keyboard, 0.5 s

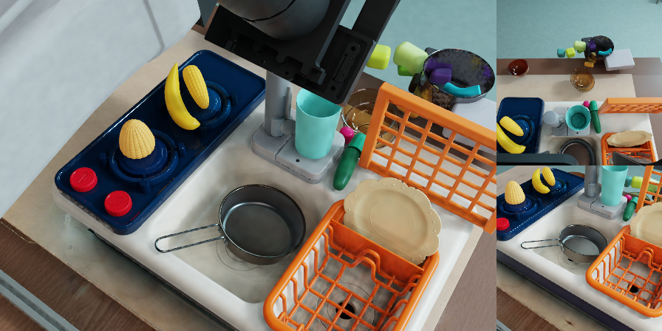R 44 335 336, 38 75 54, 82 0 -58, 74. Camera 552, 0 81 59, 100 0 0

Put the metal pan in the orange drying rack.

> a32 f18 s30 k8 j6 x6
